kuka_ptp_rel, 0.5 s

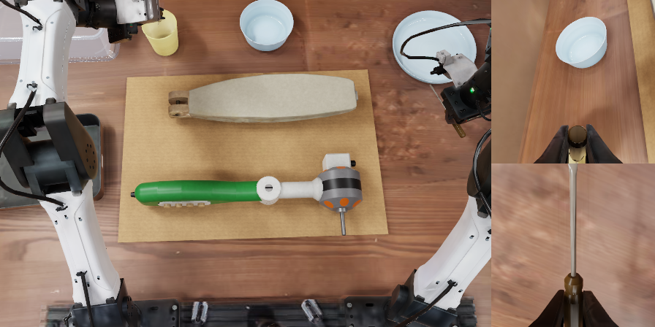R joints -20 124 97 -66 -2 -41, 377 -393 71, -3 4 -100, 34 -94 -4, 11. L joints 5 138 131 -60 50 94, 548 184 189, 33 -75 -57, -90 -6 -44, 11. Camera 14 20 917, 31 0 -95, -2 -100 -1

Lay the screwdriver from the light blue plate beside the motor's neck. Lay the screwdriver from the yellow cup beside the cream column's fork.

R: PTP_REL {A1 -0.14, A2 -0.32, A3 -0.50, A4 0.54, A5 -0.04, A6 -0.14}
R: GRIP(0.0)
L: PTP_REL {A1 -0.02, A2 -0.27, A3 1.34, A4 -0.94, A5 0.21, A6 -0.62}
L: GRIP(0.0)
